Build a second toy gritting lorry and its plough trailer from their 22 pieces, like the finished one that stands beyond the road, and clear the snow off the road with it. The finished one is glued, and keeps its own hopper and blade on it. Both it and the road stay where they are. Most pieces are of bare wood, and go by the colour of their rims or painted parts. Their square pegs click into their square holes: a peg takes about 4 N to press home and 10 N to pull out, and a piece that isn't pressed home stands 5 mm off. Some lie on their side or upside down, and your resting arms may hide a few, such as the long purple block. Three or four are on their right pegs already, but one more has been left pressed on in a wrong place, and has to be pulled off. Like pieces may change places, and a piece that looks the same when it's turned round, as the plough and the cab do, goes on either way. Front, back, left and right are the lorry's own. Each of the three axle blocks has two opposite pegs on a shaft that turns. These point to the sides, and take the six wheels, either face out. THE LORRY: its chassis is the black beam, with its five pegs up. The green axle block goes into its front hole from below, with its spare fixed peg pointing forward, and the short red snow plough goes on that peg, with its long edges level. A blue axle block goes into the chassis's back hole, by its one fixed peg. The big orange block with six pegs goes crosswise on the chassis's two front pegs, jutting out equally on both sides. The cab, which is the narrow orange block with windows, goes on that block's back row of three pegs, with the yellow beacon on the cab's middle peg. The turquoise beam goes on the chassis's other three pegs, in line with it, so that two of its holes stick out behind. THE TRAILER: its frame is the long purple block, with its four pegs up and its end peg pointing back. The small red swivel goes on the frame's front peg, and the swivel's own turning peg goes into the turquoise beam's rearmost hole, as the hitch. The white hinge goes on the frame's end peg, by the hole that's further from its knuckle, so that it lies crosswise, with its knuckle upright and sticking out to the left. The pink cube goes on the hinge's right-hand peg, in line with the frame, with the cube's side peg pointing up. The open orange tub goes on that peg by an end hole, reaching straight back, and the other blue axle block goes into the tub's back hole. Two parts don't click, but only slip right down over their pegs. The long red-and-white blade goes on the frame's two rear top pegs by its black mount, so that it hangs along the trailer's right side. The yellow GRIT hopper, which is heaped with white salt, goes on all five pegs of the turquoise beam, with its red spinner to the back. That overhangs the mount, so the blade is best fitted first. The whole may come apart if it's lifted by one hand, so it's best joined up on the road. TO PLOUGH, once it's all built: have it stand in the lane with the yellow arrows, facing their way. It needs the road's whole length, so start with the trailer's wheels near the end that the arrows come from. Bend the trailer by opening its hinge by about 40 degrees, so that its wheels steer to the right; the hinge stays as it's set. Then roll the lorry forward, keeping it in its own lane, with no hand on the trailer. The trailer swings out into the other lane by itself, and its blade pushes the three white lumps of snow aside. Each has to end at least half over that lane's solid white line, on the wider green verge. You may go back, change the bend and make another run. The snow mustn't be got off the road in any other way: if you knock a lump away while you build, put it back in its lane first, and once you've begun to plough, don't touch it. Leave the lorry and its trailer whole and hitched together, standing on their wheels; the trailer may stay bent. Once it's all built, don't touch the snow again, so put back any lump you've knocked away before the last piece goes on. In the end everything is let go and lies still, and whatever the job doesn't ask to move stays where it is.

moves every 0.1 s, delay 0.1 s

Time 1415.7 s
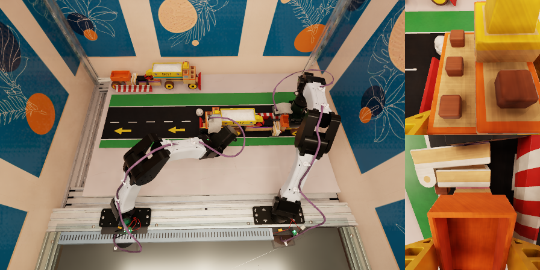C560 R603716394500600500507500600051 L513715385498554584600500502063

R506500499500514499490
R506501499500515499490
R506500499500515499490
R506501499500515499490
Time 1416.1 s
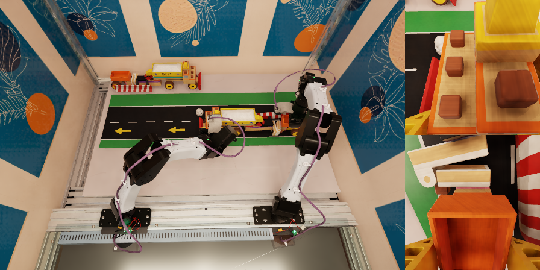C560 R604716394500600500517500599051 L513715385498554584600500502063

R505500499500515499490
R505501499499515499490
R505501498499515499490
R505500498499515499490
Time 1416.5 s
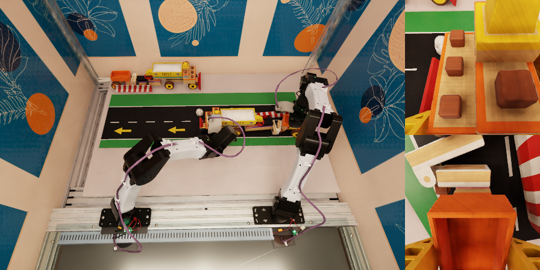C560 R605716393500600500527500596051 L513715385498554584600500502063

R505500498499515499490
R504501498499514499490
R504501498499514499490
R504500498499514499490
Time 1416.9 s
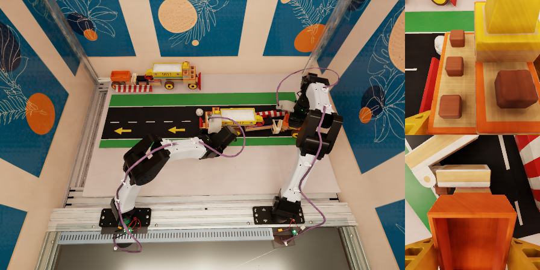C560 R606716393500600500537500593051 L513715385498554584600500502063

R504501498499515499490
R503501498499512499490
R502501498499509499490
R502501498499506499490
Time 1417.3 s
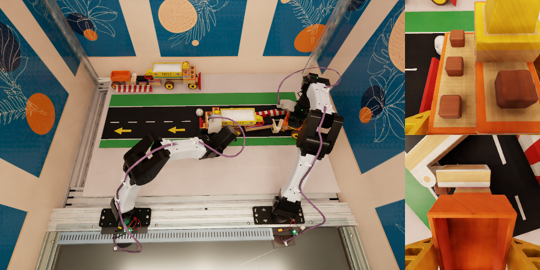C560 R606716393500600500545500590051 L513715385498554584600500502063

R502501498499505499490
R502501498499505499490
R502501498499505499490
R502501498499504499490
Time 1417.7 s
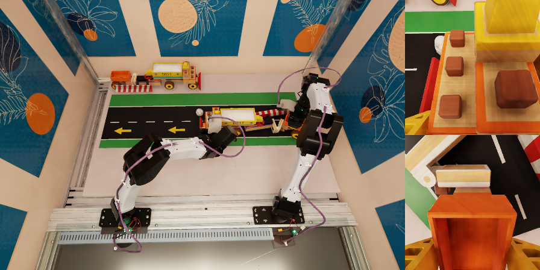C560 R606716393500600500545500589051 L513715385498554584600500502063

R502501498499504499490
R502501498499504499490
R502501498499504499490
R501501498499504499490
R502501498499504499490
R502501498499504499490
R501501498499503499490
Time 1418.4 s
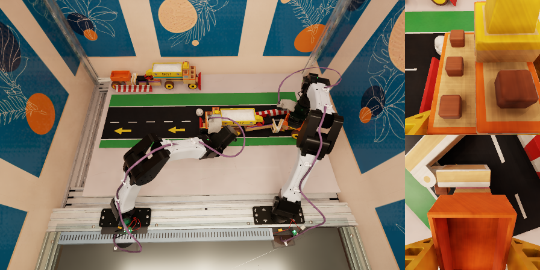C560 R606716393500600500546500589051 L513715385498554584600500502063

R501501498499503499490
R501501498
R501501498
R501501498
R501501498
R501501498
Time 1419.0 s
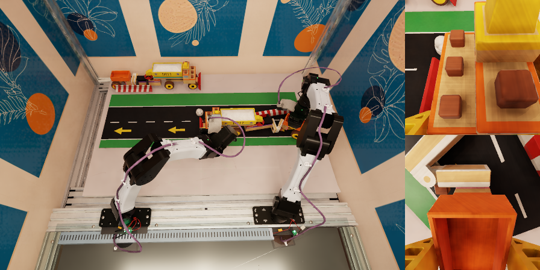C560 R606716393500600500547500588051 L513715385498554584600500502063

R501500499
hold
hold
hold
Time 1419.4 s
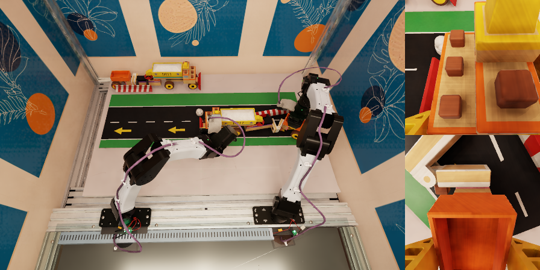C560 R606716393501600500549500587051 L513715385498554584600500502063

R501500499499499499536
R501500499499499499536
R501500499499499499529
hold
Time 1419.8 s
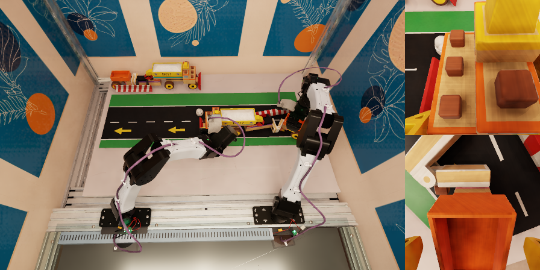C560 R606716393501600500550500587086 L513715385498554584600500502063

hold
hold
hold
R500493500
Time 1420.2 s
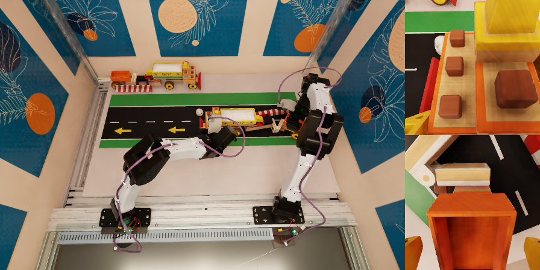C560 R607716392501600499550500587086 L513715385498554584600500502063

R500486500
R500479501
R500477501
R500482499
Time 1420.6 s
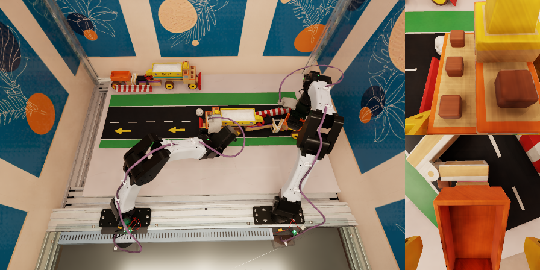C560 R607711393502600500550499587086 L513715385498554584600500502063

R500487498
R500493498
R500496500
hold
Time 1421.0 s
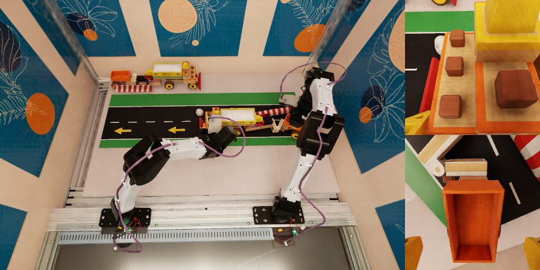C560 R607708392502600499550500587086 L513715385498554584600500502063

hold
R500500502
R500500503
R500500502
R501500502
R501500502
R501500502
R500500502
R500501502
R500501502
R501501502
R501501502
R500501502
R500501502
R500501502
R501501502
R501501502
R500501502
R500501502
R500501502
R501501502
R500501502
R501501502 L496500499
R500501502 L493500499
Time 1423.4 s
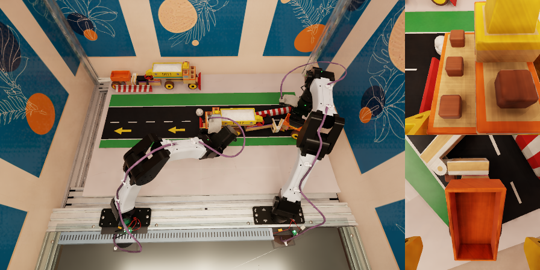C560 R607708392502600499549500587086 L513715385498554584600500502063

R501501502 L486501498
R500501502 L480500498
R501501502 L472500499
R500501502 L468500500
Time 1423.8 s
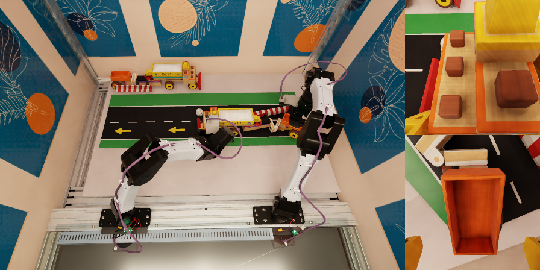C560 R607708392502600499549500587086 L508716384497552585600501503063

R501501502 L467500500497501500490
R500501502 L466500501497502500490
R501501502 L466500502497502500490
R500501502 L466500502497502501490
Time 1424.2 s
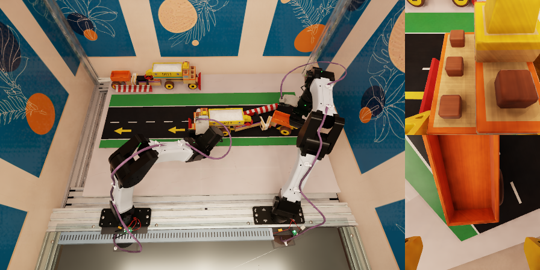C560 R607708392502600499549500587086 L497716384497553585600500504063

R500501502 L467500503498503501490
R500501502 L467500503498503500490
R501501502 L466500504498503500490
R501501502 L466500504498503501490
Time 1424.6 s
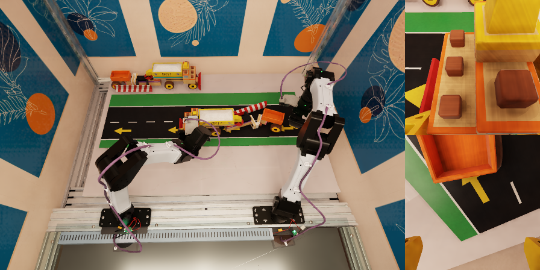C560 R607708392502600499549500587086 L486715384497553585600501503063

R501501502 L466500504498502501490
R500501502 L466500504
R500502502 L465500504
R500502501 L464500504
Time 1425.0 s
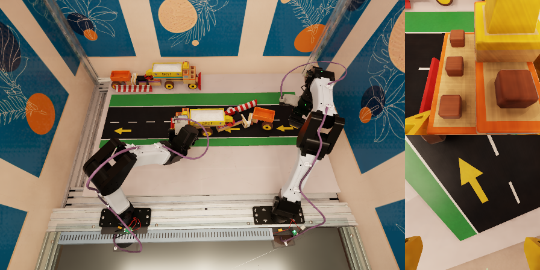C560 R607707392502600500549499587086 L476715384498553584600500503063

R500503500 L463500504
R500503500 L463500503
R500503500 L463500503
R500503500 L463500503
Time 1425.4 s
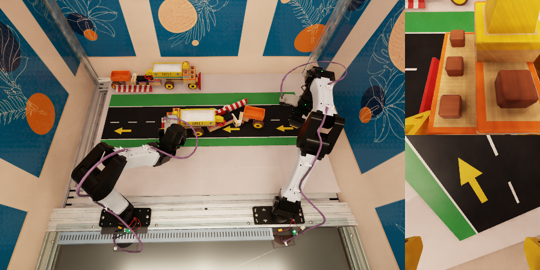C560 R607707392502600500549499587086 L465715384498554584600500503063

R500503500 L464500502
R500503500 L464500502
R500503500 L464500501
R500503500 L464500501
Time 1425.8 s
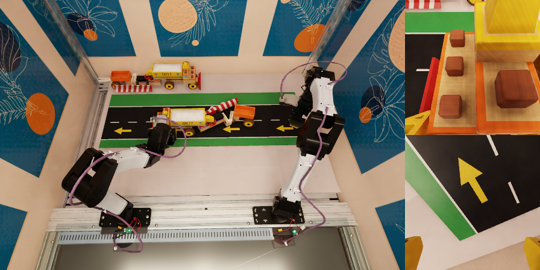C560 R607707392502600500549499587086 L454715384498554584600500503063

R500503501 L464500501
R500502500 L465500500
R500502500 L466500500
R500502501 L466500499
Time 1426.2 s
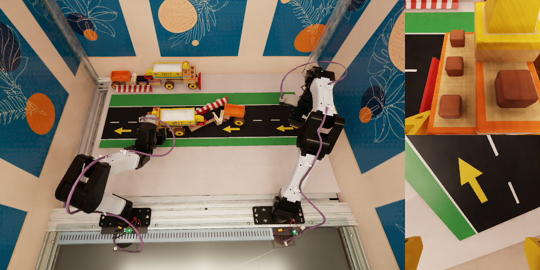C560 R607707392502600500549499587086 L443715385497554584600501503063

R500502501 L466500499
R499502501 L467500499
R500502500 L468500499499503500490
R500502500 L468500498499503500490
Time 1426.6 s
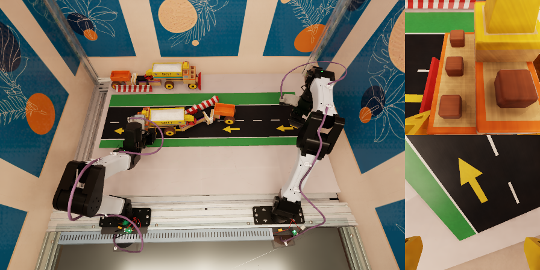C560 R607707392502600500549499587086 L431715385496554584600501504063

R500502500 L468500498499503500490
R500502501 L469500498499503500490
R500502500 L471500498499504500490
R500502500 L471500498499504500490
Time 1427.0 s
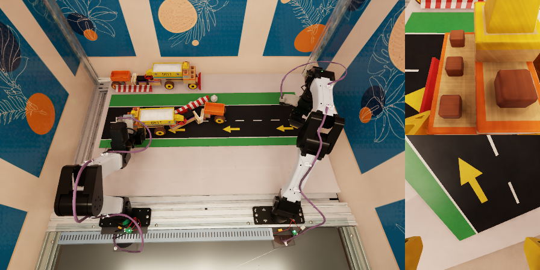C560 R607707392502600500549499587086 L419715385496554584600501505063

R500502500 L471500498499504500490
R500502501 L471500498499504500490
R500502501 L472500499499504500490
R500502501 L472500500499505500490
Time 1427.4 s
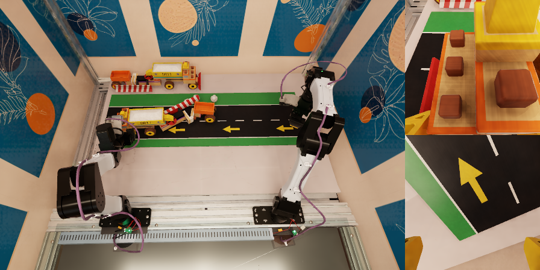C560 R607707392502600500549499587086 L408715384494553584600501506063

R500502501 L483500502499505500490
R500502500 L485500502499505499490
R500502501 L487500503498505499490
R500502500 L485500503498505500490
